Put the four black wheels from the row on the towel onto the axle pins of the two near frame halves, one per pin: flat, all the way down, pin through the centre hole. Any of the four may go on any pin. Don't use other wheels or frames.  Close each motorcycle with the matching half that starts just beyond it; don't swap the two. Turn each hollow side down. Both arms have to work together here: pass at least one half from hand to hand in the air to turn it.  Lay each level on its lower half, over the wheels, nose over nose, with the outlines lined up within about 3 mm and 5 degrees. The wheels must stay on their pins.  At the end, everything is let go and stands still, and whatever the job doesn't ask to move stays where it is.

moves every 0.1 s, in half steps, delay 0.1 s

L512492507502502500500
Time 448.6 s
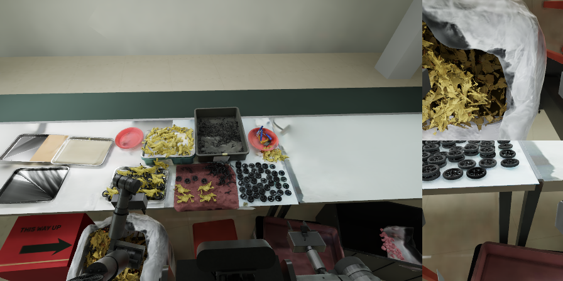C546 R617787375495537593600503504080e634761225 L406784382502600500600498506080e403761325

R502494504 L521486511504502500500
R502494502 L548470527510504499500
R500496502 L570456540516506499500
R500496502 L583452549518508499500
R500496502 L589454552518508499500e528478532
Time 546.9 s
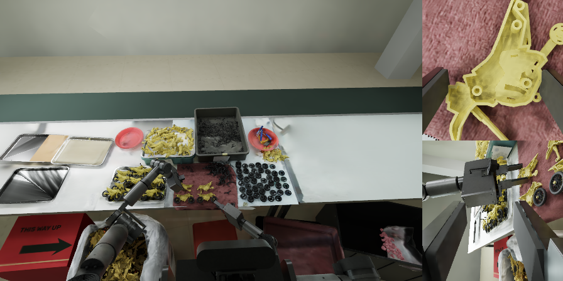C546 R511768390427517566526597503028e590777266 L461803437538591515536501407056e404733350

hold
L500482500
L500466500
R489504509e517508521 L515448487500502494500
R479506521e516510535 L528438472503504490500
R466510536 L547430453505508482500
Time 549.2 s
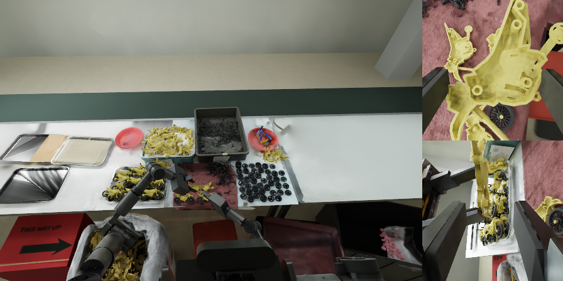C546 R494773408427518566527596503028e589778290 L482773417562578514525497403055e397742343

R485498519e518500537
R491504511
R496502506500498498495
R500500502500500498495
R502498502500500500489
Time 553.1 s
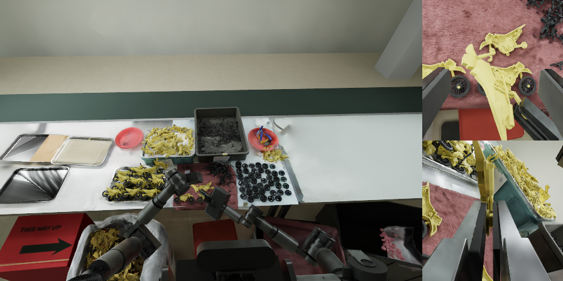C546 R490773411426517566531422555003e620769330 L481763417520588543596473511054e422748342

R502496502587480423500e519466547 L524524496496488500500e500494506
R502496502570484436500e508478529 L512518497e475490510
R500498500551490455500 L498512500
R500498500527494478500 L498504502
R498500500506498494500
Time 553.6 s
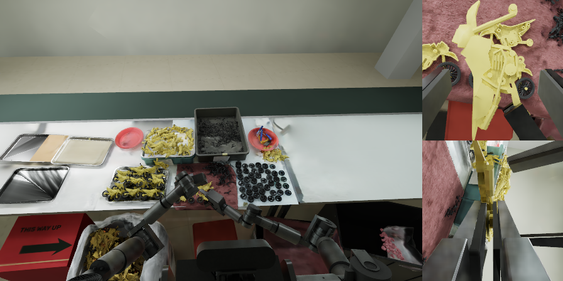C546 R490772411427516566476403497003e624762340 L485769416515590541594474523053e426748342

hold
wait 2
L502508502498494500500
L504514504498488500500
L506516504498490500500
L506516502498494500500e487490509
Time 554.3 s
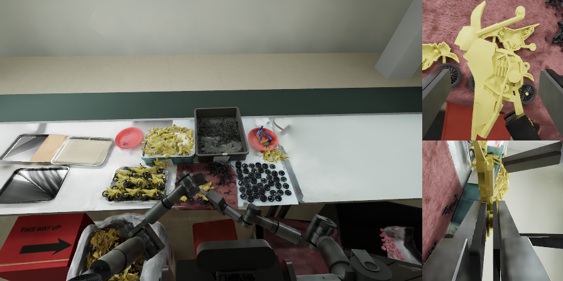C546 R490772411426516566474404495003e625761341 L485770417513590541592474528053e426747342

L504514500e479488511
L496508502500498502500
L498504500500498502495
L500500500500500500495
L500500500500500500492
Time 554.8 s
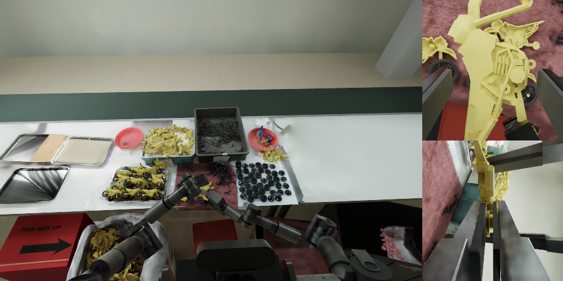C546 R490772411426516566474404495003e625761341 L486773416512591541592474531051e425747343

L500500500500500500492
L502500500500500500492
L500500502500500500492
L500500500500500500492
L500500500500500500492
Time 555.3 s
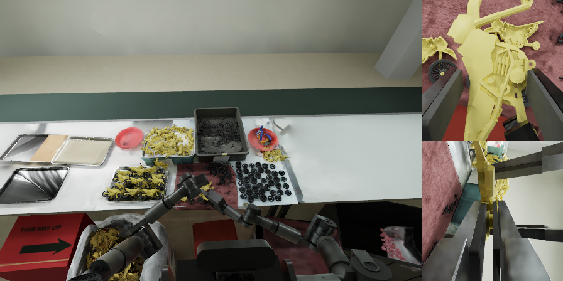C546 R490772411426516566474404495004e625761341 L486773417512591541592474531037e425747343

L500500500500500500492
L500500500500500500492
L500500500500500500495
L500500500500500500495
L500500500500500500506
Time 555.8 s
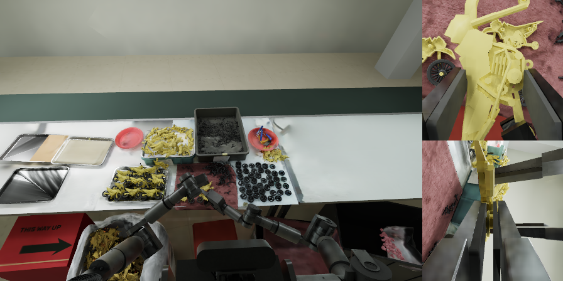C546 R490772411426516566474404495004e625761341 L486773417512591541592474531034e425747343

hold
hold
hold
R500500500500500500519
R500500500500500500519
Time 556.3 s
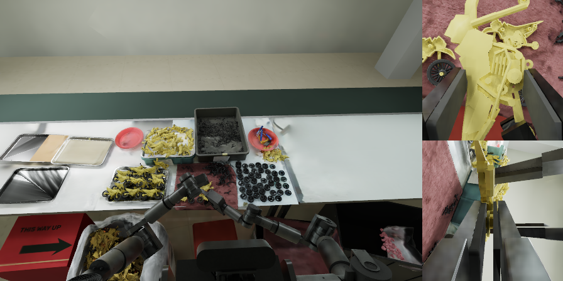C546 R490772411426516566474404495009e625761341 L486773417512591541592474531034e425747343

R500500500500500500507
hold
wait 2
R513498489500500500506
R523494477500500500506
R549492455 L487504509500502500500
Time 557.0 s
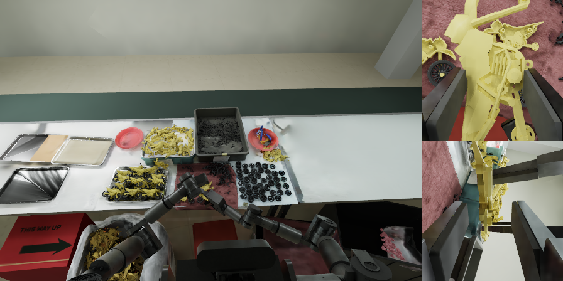C546 R491771410426516566474404495027e627762339 L486773417512590541592474531034e424747343

R568490434e561536430 L477506519502504500500
R579490427498502500500e567540414 L463518508504532506500e432498502
R581494425494504500500 L456528491505560510500e404502494
R558498443 L443536482509574513500
R538496466e533514454 L445540477509582513500
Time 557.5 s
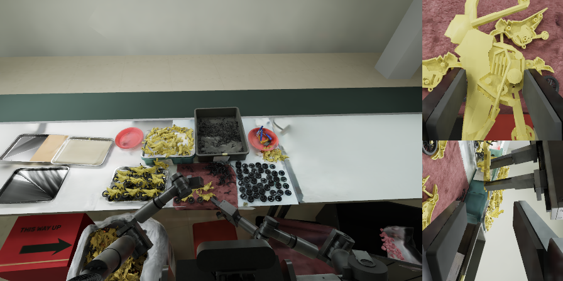C546 R508768393427517566474404496028e640767326 L480777417521590539597478498034e411746343

R519500485e510516463 L441542474509584515500
R508504495 L441540474509584517500
L442540472509584517500e429482486
L443538474509584515500e445482489
L455536481505574510500
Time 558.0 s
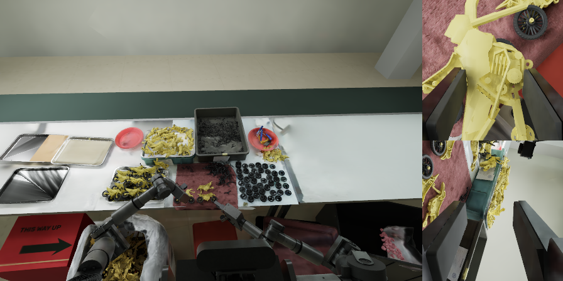C546 R511768390427518566473404497028e644769320 L468787409535591522565493424034e389743339

Re495510484 L463532490503562510500
Re493510482 L480524505504542506500
L493520516502526502500e517496511
L499514512500514502500e522504507
L506508506498506500500
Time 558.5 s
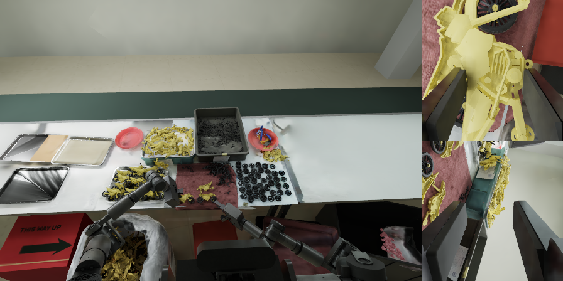C546 R512768390427518566473404497028e643770318 L462795408537593509526499404034e385739340

L504502504
hold
hold
hold
hold
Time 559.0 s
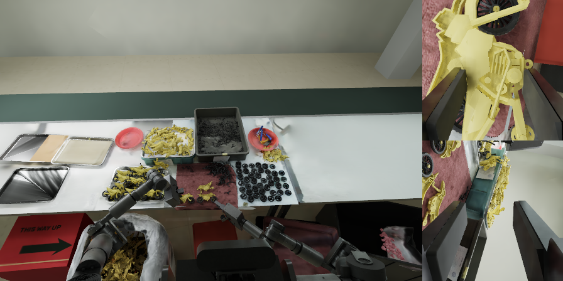C546 R512768390427518566473404496028e643771318 L463796409537593508524498403034e387739342

L501504508500508500500
L501510516500514502500
L503510522500518502500
L504510524500522502500
L503508520500516500500
L503504512500510500500
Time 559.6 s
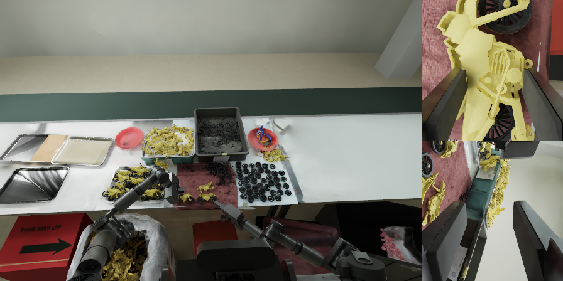C546 R512768390427518566473404496028e643771318 L463798413536593502509498400034e391735345

L502502506
L502498502
hold
hold
L500506506500506500500
L503508512500512500500
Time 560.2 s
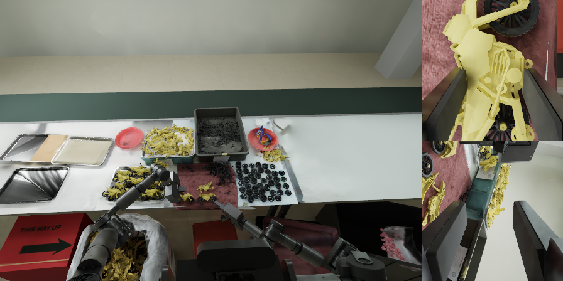C546 R512768390427518566473404496028e643771318 L463799414536593500505498400034e393734347

L503506510500508500500
L504504506500506500500
hold
hold
hold
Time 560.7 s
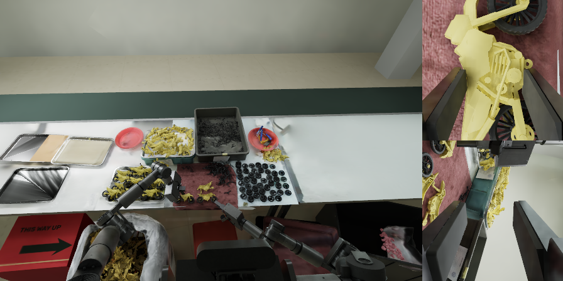C546 R512768390427518566473404496028e643771318 L463800416536593498499498400034e396732349

hold
L500500500500500500514
L500500500500500500513
hold
hold
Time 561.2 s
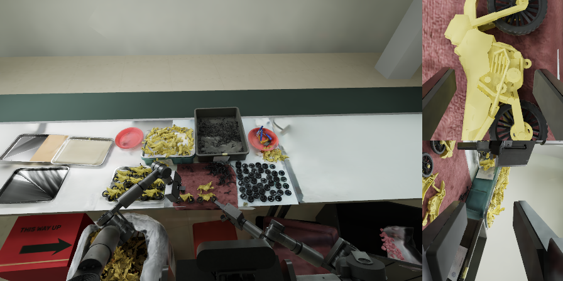C546 R512768390427518566473404496028e643771318 L464800416536593498499498400047e396732349

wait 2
L500482500
L500464500
L527462520502484496500
L554468535504468494500
L589480548507450490500
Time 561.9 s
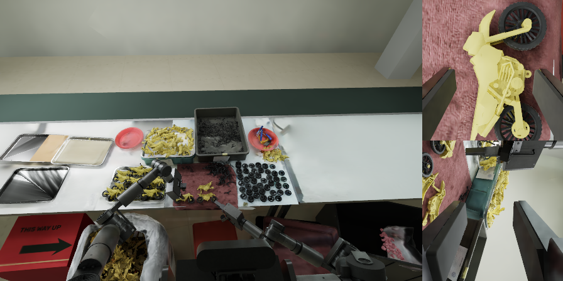C546 R512768390427518566473404496028e643771318 L467795419537593502507499400047e397732350

L609490557507436488500
L619502556507430486500
L619506558507426486500e609546487
L596516538505450490500e597532488
L579520521502474492500
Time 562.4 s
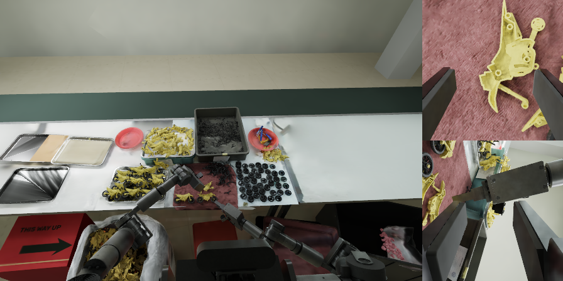C546 R512768390427518566473404496028e643771318 L492792435536588532564502423047e414738349

L537524510500500496500
L514528499498520498500
L496520500500514500500
L496510502500508500500
L498506500
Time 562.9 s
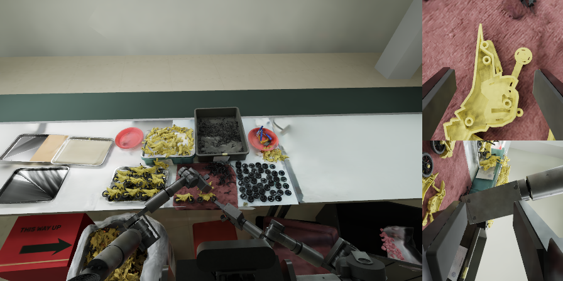C546 R512768390427518566473404496028e643771318 L500798436539587531562500421047e422739349

hold
hold
hold
L502506502500506500500
L504514502500514500500
L502514500500514500500
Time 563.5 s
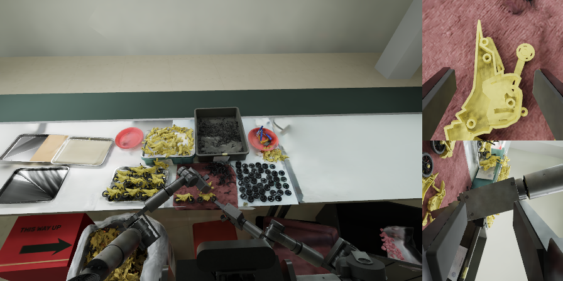C546 R512768390427518566473404496028e643771318 L499800437541587529558500419047e422738349

L500512500500512500500
L498510500500508500500
L498508502500506500500
L500504500500504500495
L500500500500500500495
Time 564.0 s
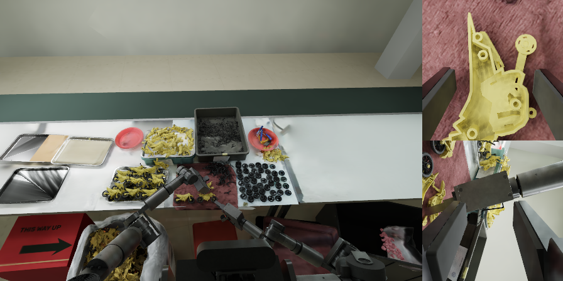C546 R512768390427518566473404496028e643771318 L499803437543587525550500414046e423736350

L500500500500500500492
L500502500500500500492
L500500500500500500492
L500500500500500500492
L500500500500500500492
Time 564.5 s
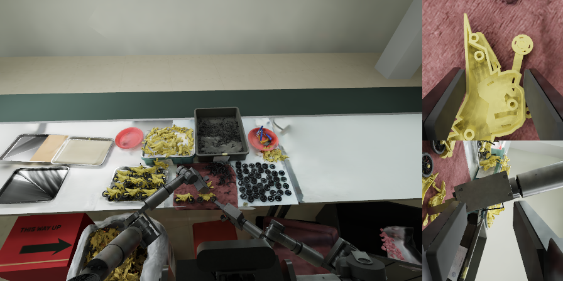C546 R512768390427518566473404496028e643771318 L499803437543587525550500414034e423736350

L500500500500500502492
L500500500500500500495
L500500500500500500495
L498502500500500500506
hold
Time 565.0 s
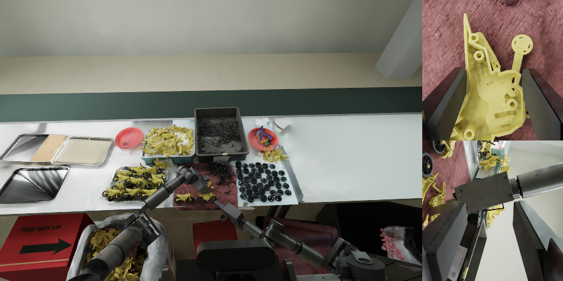C546 R512768390427518566473404496028e643771318 L500802437543587525550500414033e423736350

hold
hold
L500484500
L498466500
R487502511498500502500 L489446485502514494500
R475504520 L478434469507530490500
